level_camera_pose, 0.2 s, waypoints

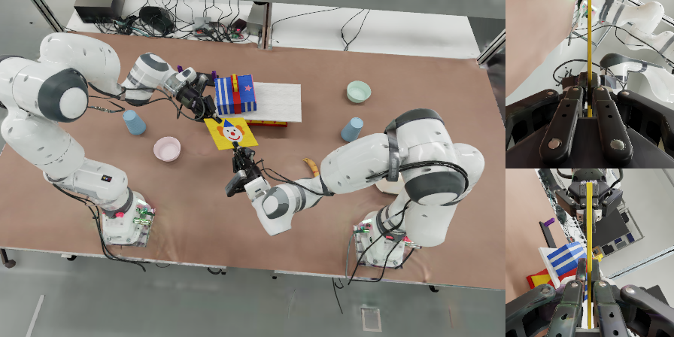R -46 910 490, -44 1 90, 45 -87 22, 4. L -115 899 587, 77 25 -59, 45 -87 22, 4. Camera 1190, 2 92 40, 100 -2 0
R489727373456501590545413522004 L471725397577525441545413522004

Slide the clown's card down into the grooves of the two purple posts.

R489728373456500590545414523040 L471725397577525441545413522000
